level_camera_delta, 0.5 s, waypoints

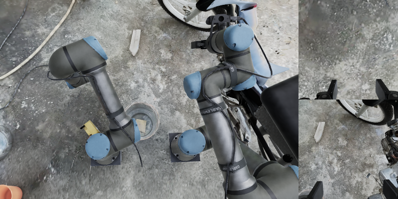R 252 773 508, -3 87 50, 100 0 6, 88. L -351 1424 663, -2 100 1, -77 -2 64, 60. Camera 1587, 1 95 32, 100 -1 0

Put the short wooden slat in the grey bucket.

R500500500500500500500 L363551647499523499499
